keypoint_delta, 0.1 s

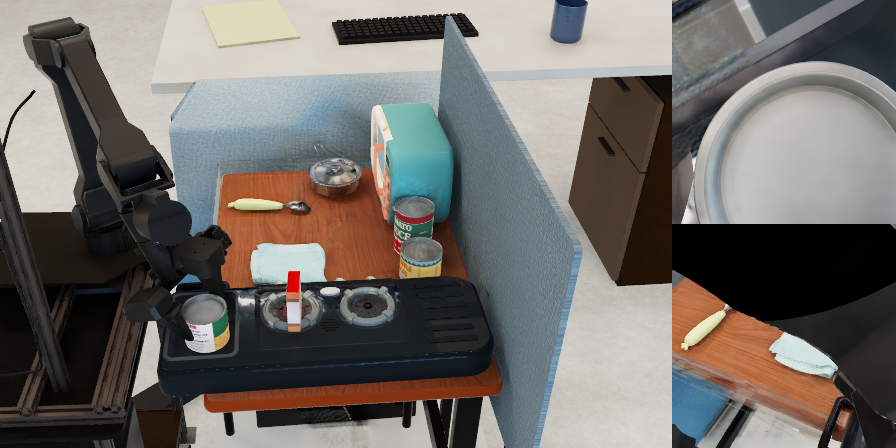R -193 765 842, 40 90 -18, -43 1 -90, 79. Camera 820, 0 58 81, 100 0 0

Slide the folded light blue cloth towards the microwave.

R500491500502501504498501496
